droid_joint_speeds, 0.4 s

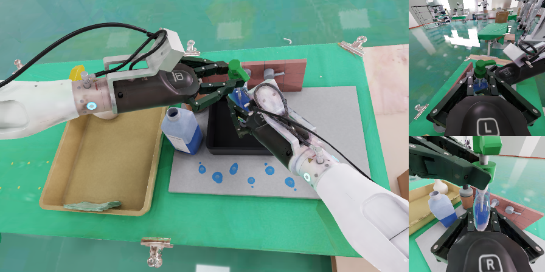R joints 33 -75 -42 75 18 1 -94, 510 66 159, 76 57 -33, 60 -80 1, 35. L joints -72 45 78 -48 12 55 33, 495 61 252, 42 -83 -36, -90 -42 -8, 32. Camera 142 -2 700, 43 22 -88, 11 -98 -19

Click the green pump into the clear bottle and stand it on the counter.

[0.00, 0.00, 0.00, -0.01, 0.00, -0.01, 0.00, 1.00, 0.05, 0.13, -0.03, 0.27, -0.02, 0.14, 0.10, 1.00]
